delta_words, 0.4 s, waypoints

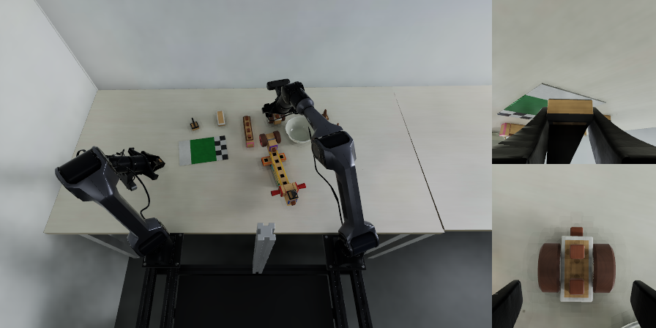R 133 853 719, -10 91 39, 97 0 23, 86. L -341 870 487, 51 72 47, -69 1 72, 31. Camera 934, 0 88 48, 100 0 0

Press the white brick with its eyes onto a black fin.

R left 1 down 8 away 3 tipaway 0 open 1 L close 31
